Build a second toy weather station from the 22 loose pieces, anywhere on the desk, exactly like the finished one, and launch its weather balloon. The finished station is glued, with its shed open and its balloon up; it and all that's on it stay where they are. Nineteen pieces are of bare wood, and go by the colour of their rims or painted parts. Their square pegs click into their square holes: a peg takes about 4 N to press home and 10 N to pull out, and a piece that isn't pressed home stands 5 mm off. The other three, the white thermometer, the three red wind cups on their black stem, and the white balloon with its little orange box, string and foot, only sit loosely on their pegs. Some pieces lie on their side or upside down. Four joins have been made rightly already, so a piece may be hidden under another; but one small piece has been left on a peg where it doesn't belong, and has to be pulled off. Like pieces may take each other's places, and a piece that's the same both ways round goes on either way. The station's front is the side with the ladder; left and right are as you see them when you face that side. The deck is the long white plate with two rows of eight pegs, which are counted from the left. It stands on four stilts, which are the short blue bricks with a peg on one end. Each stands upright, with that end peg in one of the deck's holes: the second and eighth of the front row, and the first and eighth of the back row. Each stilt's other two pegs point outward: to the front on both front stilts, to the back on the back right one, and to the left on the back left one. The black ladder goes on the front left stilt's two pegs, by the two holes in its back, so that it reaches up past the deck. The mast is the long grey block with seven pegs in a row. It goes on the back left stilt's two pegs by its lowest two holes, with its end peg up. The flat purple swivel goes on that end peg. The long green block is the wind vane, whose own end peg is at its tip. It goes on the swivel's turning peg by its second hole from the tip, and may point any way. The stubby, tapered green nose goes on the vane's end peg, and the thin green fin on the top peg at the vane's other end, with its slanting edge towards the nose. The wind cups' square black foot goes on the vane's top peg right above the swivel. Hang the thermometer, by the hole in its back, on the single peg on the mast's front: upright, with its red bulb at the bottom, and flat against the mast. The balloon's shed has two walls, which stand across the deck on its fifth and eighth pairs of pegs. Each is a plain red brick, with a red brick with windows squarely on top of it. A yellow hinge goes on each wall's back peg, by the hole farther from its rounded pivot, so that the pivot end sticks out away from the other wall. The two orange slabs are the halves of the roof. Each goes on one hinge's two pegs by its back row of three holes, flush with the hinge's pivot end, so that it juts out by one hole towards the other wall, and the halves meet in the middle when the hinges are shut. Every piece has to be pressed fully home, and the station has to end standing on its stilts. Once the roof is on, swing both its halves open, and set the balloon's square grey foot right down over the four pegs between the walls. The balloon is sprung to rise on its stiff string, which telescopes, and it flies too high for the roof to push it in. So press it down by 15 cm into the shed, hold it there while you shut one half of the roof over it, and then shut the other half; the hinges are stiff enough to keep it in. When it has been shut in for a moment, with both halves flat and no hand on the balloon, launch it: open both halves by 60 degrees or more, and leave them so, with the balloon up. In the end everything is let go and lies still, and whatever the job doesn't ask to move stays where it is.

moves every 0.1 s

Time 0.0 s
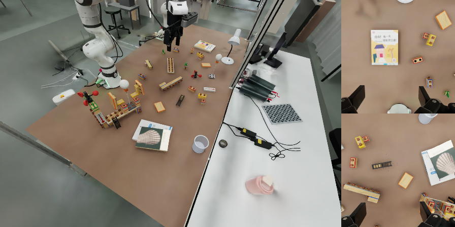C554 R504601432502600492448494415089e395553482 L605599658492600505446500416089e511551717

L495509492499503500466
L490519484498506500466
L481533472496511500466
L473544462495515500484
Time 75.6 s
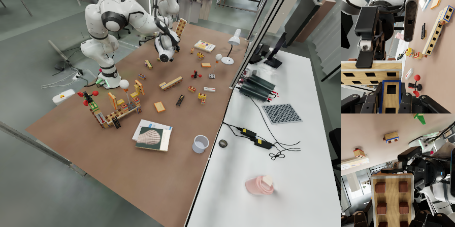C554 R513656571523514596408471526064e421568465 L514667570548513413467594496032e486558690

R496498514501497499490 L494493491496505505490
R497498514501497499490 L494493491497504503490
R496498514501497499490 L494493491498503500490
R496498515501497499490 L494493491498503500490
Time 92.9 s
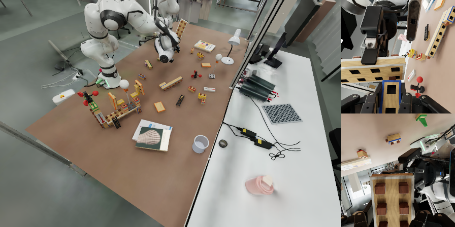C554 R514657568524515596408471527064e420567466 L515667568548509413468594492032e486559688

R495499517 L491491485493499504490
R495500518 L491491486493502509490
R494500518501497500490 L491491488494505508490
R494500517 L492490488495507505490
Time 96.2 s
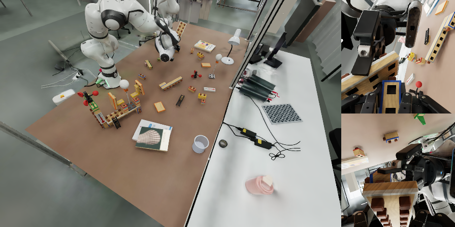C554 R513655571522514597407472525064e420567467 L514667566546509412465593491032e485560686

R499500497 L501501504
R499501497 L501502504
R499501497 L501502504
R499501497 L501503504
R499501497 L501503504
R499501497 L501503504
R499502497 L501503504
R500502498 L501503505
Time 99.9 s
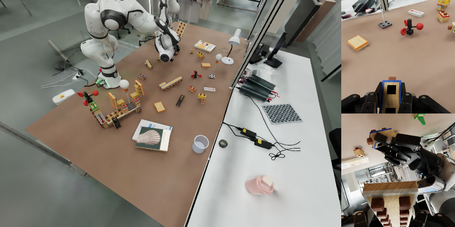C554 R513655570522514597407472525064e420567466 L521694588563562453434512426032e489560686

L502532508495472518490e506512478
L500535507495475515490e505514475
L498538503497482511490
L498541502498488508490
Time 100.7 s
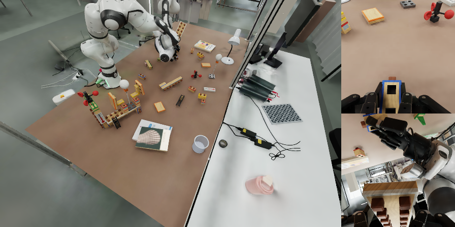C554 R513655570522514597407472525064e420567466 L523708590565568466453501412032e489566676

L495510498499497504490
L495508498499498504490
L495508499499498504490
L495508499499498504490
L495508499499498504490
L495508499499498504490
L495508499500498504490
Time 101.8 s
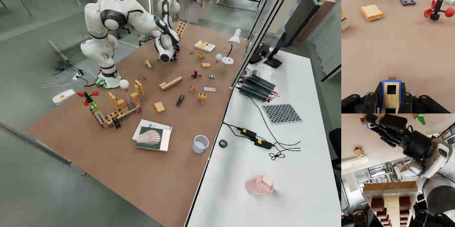C554 R513655570522514597407472525064e420567466 L522710590564569466454499411032e489567675

L498503500
L498503500
L498503501
L498503501
L498503501
L498503501
L498503501
L499503501
L499503501
L500502501
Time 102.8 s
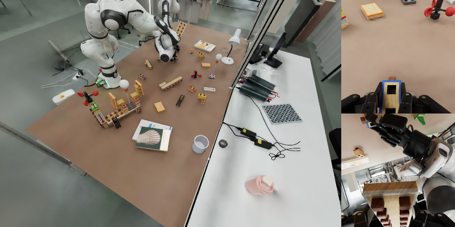C554 R513656570522514597407472525064e420567466 L522710590564569466455498411032e490567675

hold
hold
hold
L499501501500499501516
L499501500500500501516
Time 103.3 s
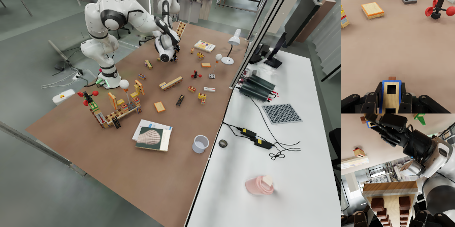C554 R513655570522514597407472525064e420567466 L522710590564569467455498411035e490567675

L500501500500500500516
L500500500500500500510
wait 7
L495501503501500500500
L491502505
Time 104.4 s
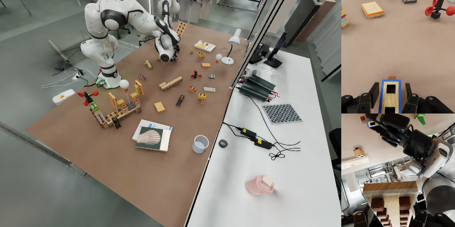C554 R513655570522514597407472525064e420567466 L521710590563570467455498411048e490567675

L489503506502499500500
L492502506
L494501506
L495500506502500499500
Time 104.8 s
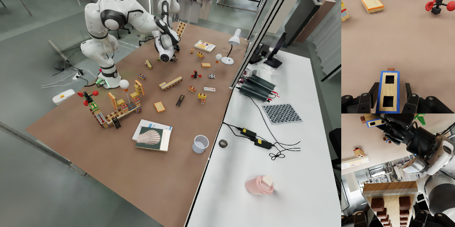C554 R513655570522514597407472525064e420567466 L518712591562571468456498410048e489567674

L494499507503500498500
L493499507503501498500
L494498507503501498500
L496498506502501497500
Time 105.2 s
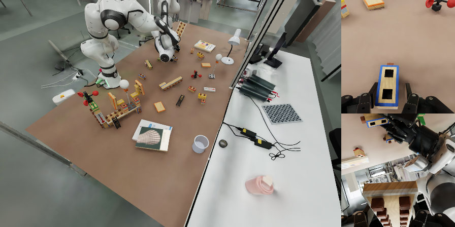C554 R513655570522514597407472525064e420567466 L516712591562572469457498410048e489567674

L499497506502501497500
L500497506502501497460
L501497505502501497460
L501497505502501497460
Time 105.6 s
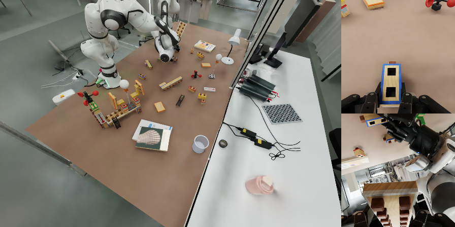C554 R513655570522514597407472525064e420567466 L516713591562572469457498410032e489567674

L501497505502501497468
L501497505502501497468
L501497505502501497468
L500497505502501498490
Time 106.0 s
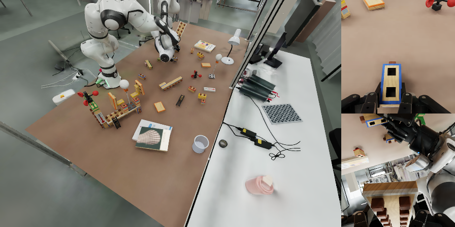C554 R513655570522514597407472525064e420567466 L516712592563572469457499410032e488567674

L500497504
L501497504
L502497503
L502497503
L502497503
L502497503
L502497503
L502497503
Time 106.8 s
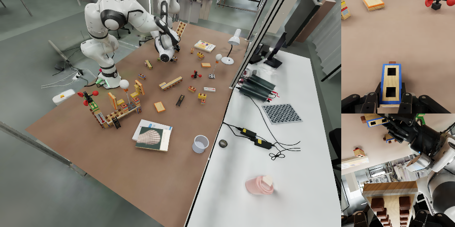C554 R513655570522514597407472525064e420567466 L515713592563572470456501410032e488567674

L502497502
L501497502
L500497501
L500497501
L500497501
L500497501
L500497501
L500497501
L499497501
L499497501
R501492501501502505490 L499486501
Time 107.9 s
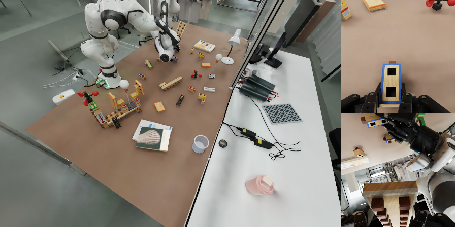C554 R513655570522514597408471525064e420566467 L516712593563572470456501410032e488567675

R502485502502504510490 L500476500
R504475503503506517490 L500460500498506497490
R503468503504507522490 L500448500497511495490
R503475502505508526490 L500434501495518490490
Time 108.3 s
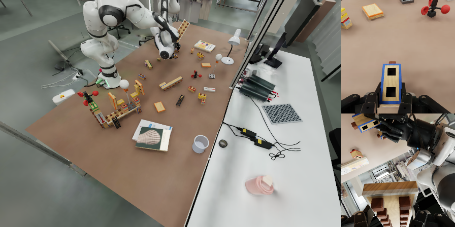C554 R515649572524514596416454528064e417564470 L516703592563570467452502413032e489563681

R504486501506510528490 L500424500493525485490
R503505500506510527490 L500418500492529481490
R503520499506509525490 L498416501491530478490
R502527499506507521490 L492425494491528476490
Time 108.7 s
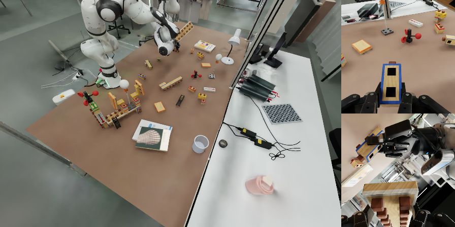C554 R517648573529517594434432532064e414561473 L516681591563554445431509428032e492555697

R502528500506506517490 L486434486491527474490
R503521501505504511490 L475459472491524473490
R502515501504503507490 L466480461491523472490
R502509501504502503490 L469507463492519474490
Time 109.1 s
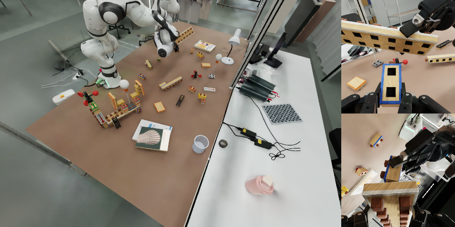C554 R517653573531518594443424533064e417563472 L512666586561532427421525444032e492553703

R503505500503501502490 L476528467493516476490
R502504500 L487527465495511484490
R502504500 L493518460496508491490
R502503501 L494508462497506497490
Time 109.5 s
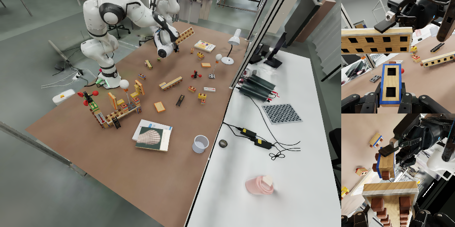C554 R517653573531517593444424533064e417563472 L509672581559519421422538451032e486557692

R502503501 L495500468497505500490
R502503501 L496499477497504501490
R502503501 L496501483498504501490
R502503501 L496503485499504501490
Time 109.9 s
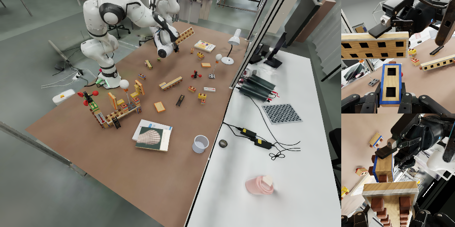C554 R517653573531517594444424532064e417563472 L509671578559517421422538451032e486558690

R502503501 L495503485499504501490
R502502501 L496503485499504501490
R502501501 L496503485499504501490
L496503485499504501490
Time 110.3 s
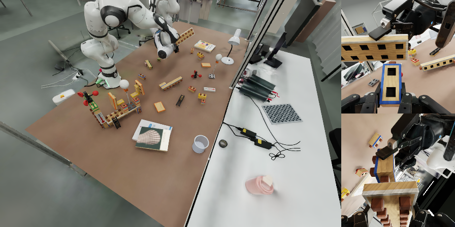C554 R517654573531516594446422531064e419565470 L509671578558517421422538451032e486558690

L496503485499503502490
L496503485499503502490
L496504487499503502490
L496506488499503502490
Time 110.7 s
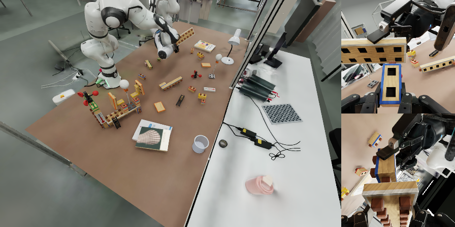C554 R518654573532515594445422531064e419565469 L509670577558516420422538451032e486558690

L497506489500503502490
L497507489500502502490
L497507490
L497507490500502502490
L497507490500502502490
L497507490500502502490
L497507490500502502490
L497507490500502502490
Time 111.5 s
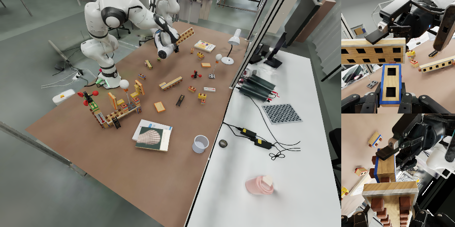C554 R517654573531515594445423531064e419565469 L508670576557516420421538452032e486558690

L497507490
L498506493
L498504496
L497502498
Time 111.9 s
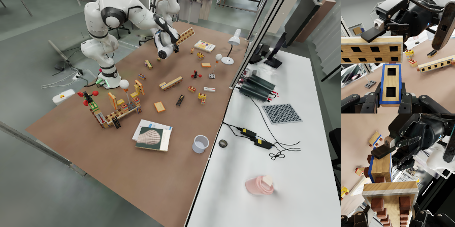C554 R517654573531516594445423531064e419565469 L509671575557517419421538452032e486559688

L496501499
L497500499
L498500499
hold
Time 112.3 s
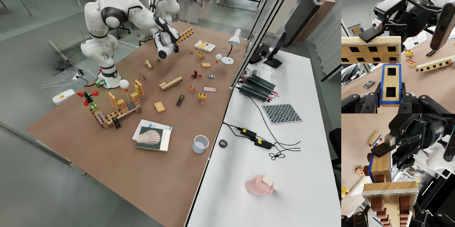C554 R517654573531516594444423531064e419565469 L508672574556517419420537452032e486559688

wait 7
L500499498
L501499496
L502498496
L502498496
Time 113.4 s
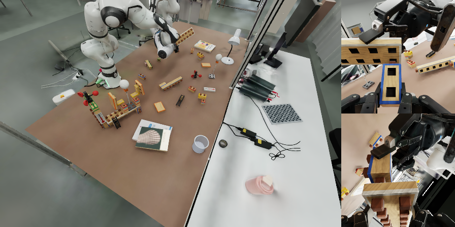C554 R517654573531516594445423532064e419565469 L508671573556517419420536452032e486559688

L502498497
L501499497
L501499497
L501499498
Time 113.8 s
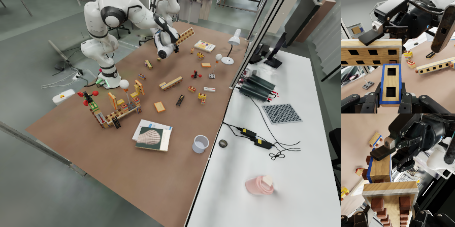C554 R517654573531516594445423532064e419565469 L508671573556517419420536452032e486559688

L501499498
L501499498
L501499498
L502500498
L502500499
L502500499
L502500499
L502499500
L502499500
L502499500
L502499500
L501499499
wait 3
L501500499
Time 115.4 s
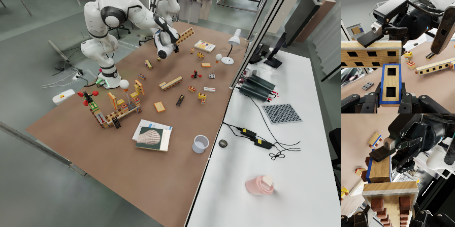C554 R517654573531516594445423531064e419565469 L508670572556517419420536453032e486559688

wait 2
L501501500
L501502500
L502502500
L502502500
L502501500
L502500500
L502500499
L502499499
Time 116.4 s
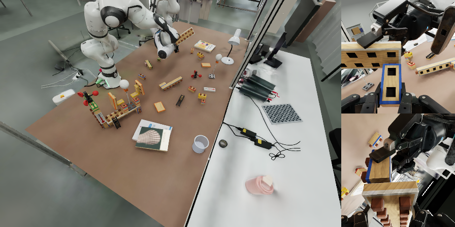C554 R517654573531516594445423531064e419565469 L508670571556517419420537453032e486559688

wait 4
R500500500 L501498498500500501490
L501497495
R499502503 L501495493499500501490
R497503506 L501493492
R496503507 L501493493
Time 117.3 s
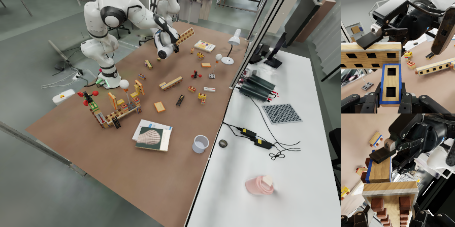C554 R517654572532516594445423532064e419565469 L509670571556518419420536453032e487559688

R495504509 L501492492
R494505511500498500490 L501490491498501499490
R494505513 L501489490499499498490
R493506514 L501488489499497498490
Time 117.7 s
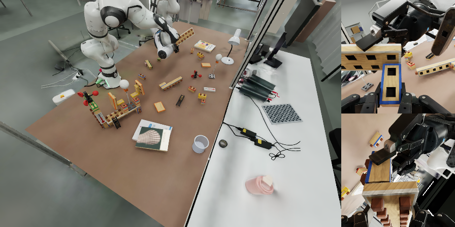C554 R517654572532516594445423532064e419565469 L509669570556518419420536453032e487559688

R493506514 L501489490498496498490
R494506513 L501490491497495499490
R493506513 L500490491495498501490
R493506514 L500490491493501503490
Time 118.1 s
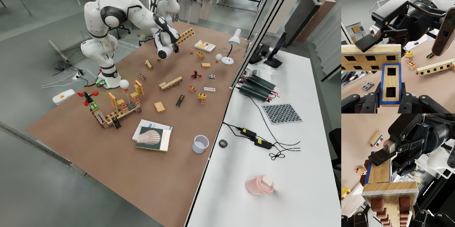C554 R518654572532516593445423532064e419565469 L509669569556518420420536452032e487559688

R493506514 L500490491493502502490
R493506514 L500490492494503501490
R493505514 L500489492496501500490
R492505515 L500489493497499499490
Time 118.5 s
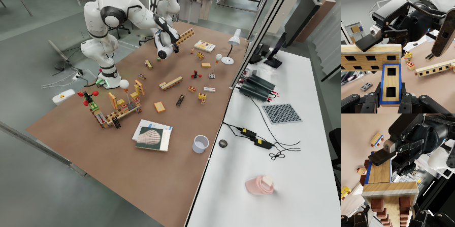C554 R518655572532516593445423532064e419565469 L509670569556518419419535452032e487559687

R492505515 L500489494497499499490
R492505515 L500489494497499499490
R492505515 L500489494497499499490
R492505515 L500488494497499499490
R492504515 L500488493497499499490
R492504515 L500488493497499499490
R492504515 L500488493497499499490
R492504515 L500488493497499499490
R492504515 L500488493497499499490
R492504515 L500488493497499499490
R492504515 L500488493497499499490
R492504515 L500488493497499499490
R492504515 L500488493497499499490
R494503511 L500491495498499499490
R496502508500499500490 L500494496
R497502505 L500496497499500500490
R498501504 L500496498
R499500502 L500498499
R500499499 L499500501
R501498497500500500490 L499502503
R501498496 L499503503
R501497496 L499503503
R501498496 L499503503
R501498496 L499503503
R501497496 L499503503
R501498496 L499503503
R501498496 L499503503
R501497496 L499503503
R501497496 L499502503
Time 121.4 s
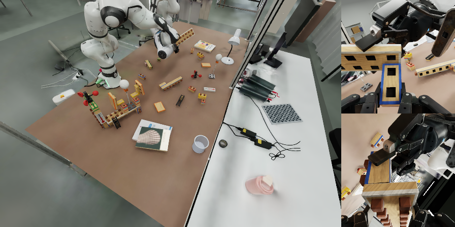C554 R517655572532517593445423532064e419565469 L509670569556517419419535452032e486560687

R502497496 L499502503
R502497496 L500502503
R502496496 L500501503
R502496496 L500501503
R503496496 L500501503
R503496496 L500501503
R503496496 L500501503
R503496496 L500501503
R501499498 L500501501
R500501500 L500501499
L500501500500500500514
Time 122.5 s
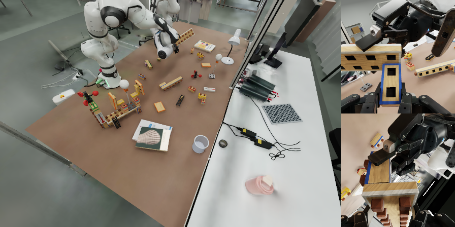C554 R517655572532517593445423532064e419565469 L509670569556517419419534452032e486560687

L500500499500500500513
L500500499500500500513
L500500499500500500507
R501501498 L500497498
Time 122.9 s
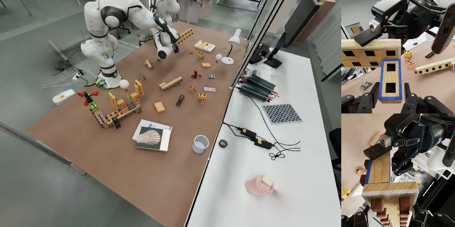C554 R517655572531516594445423532064e419565470 L509672570556518419419535452045e486560686

R502501497 L500494497
R502501497 L499492496
R502501497 L499492496
R502501497 L500492496
R502501497 L499492496
R501501498 L499492496
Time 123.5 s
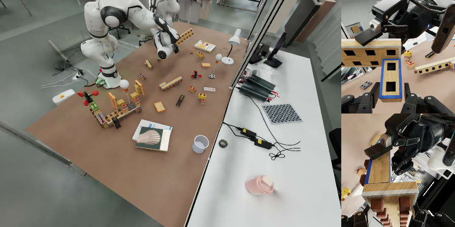C554 R517655572532517593445423532064e419565469 L509672570556518419419535452044e486560686

L494491505
L488489514
L484489527500500502500
L482488538501499505500
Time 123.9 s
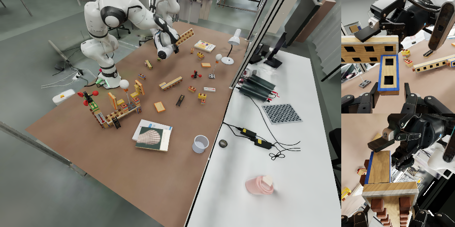C554 R517655572532517593445423532064e419565469 L506674573554519418418534454044e486560687

L490492550504496513510
L499497558508493521510
L508503563511490528510
L514505566513488532500
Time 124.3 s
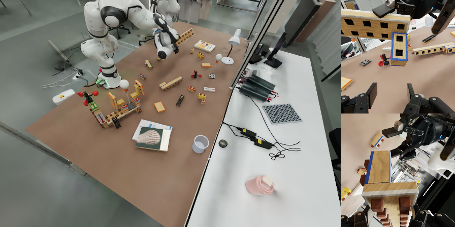C554 R517655572532517593445423532064e419565470 L505679588554537424416522451054e489555697

L519507567514486533500
L520508567514484533500
R500489492 L518510566514483531500
R499478484 L515511564515483530500
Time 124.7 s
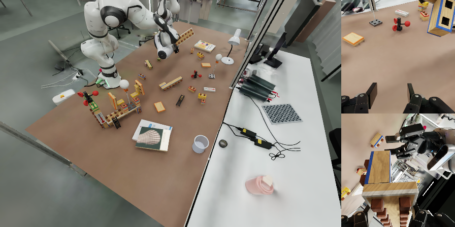C554 R517654571532516594444423532064e417564470 L512687608548565442421503439054e498551711

R498462471 L513512563516482528500
R495451461 L513512561516481528500
R491456445497500503490 L512511559516480526500
R486468434494499504490 L511511557516480525500
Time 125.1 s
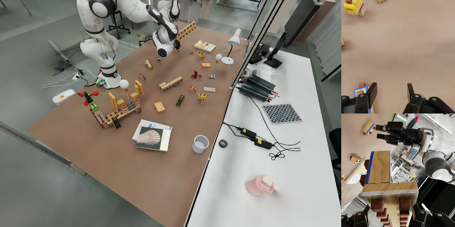C554 R519638560533510594443423528064e406557476 L517695628538587468438498422054e503550719

R485504431493499504490 L509509551514481521500
R486534434493499504490 L506507545512483519500e511501534
R490549447497499504490 L503508532508488514500
R494548458503499503490 L503510521505492511500
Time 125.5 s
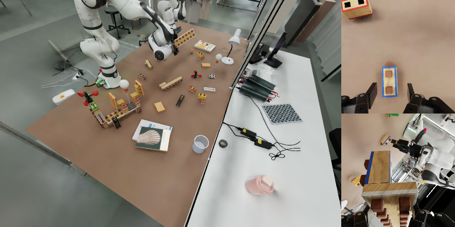C554 R514646540533522592446425537064e400554481 L520701643527596488453502412054e506550723

R500541469505499500490 L502505509502496507500
R504536478506499499490 L499501500500498505500
R505524489506498499490 L498498494499500503500
R507513497504498500490 L498497492498501503500
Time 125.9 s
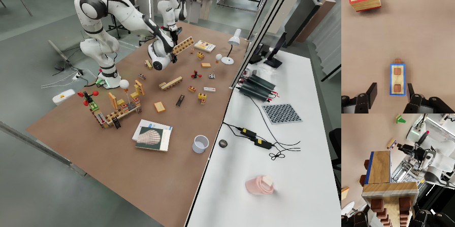C554 R512656532533519593446423535064e405558468 L521703646525596491457503410054e506550723

R508504501503498500490 L498496492498501503500
R508501503 L498496492498501503500
R507501503 L498496492498501503500
R506502502 L498496492498501503500
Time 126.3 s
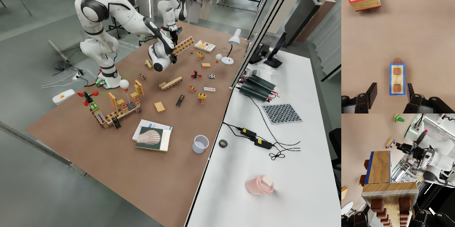C554 R513656533533517593446423533064e406560465 L521703646525596491456502410054e506550723

R506502500 L498496492498501503500
R506502500 L498496492498501503500
R506501500 L499496492498501503500
R505502501 L500497494
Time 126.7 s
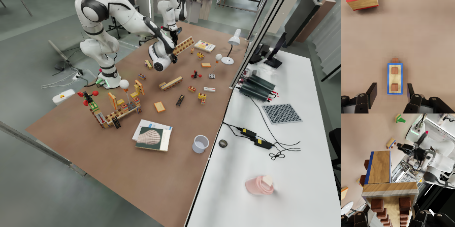C554 R513656533532518593445424534064e406560465 L520703645523597490456501410054e506550723

R505502501 L501497495
R505502501 L501497496
R505501501 L500497496
R505501500 L500497497
R505501500 L500497497
R505502500 L500497496
R505502500 L500497496
R505502501 L500497496
R505501501 L500497497
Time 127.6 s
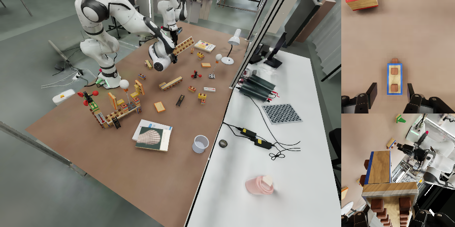C554 R513656533532518593445424534064e406560465 L520703644523597489456500410054e506550723

R505501501 L500497496
R505501500 L501497497
R505501500 L501497497
R504502500 L504505495
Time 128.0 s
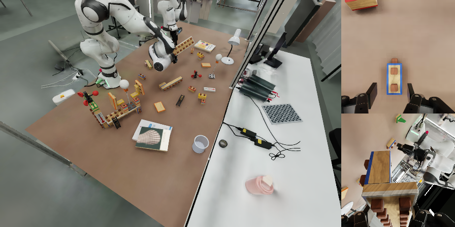C554 R513656533532518593445424534064e406560465 L520703644522597489456500410054e506550723

R504502500 L506513494500499500500
R504502500 L509521494
R504502500 L511526493
R504502500 L511526491
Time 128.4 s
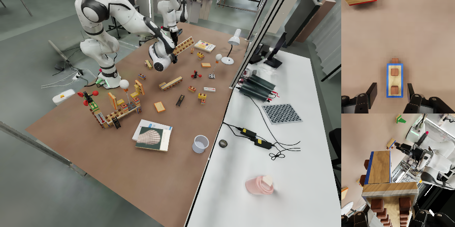C554 R513657533532518593445424534064e406560464 L521707645521597489457499410054e506551716

R505501500 L511524490
R504500501 L509519490
R503499501 L508514490
L507509490
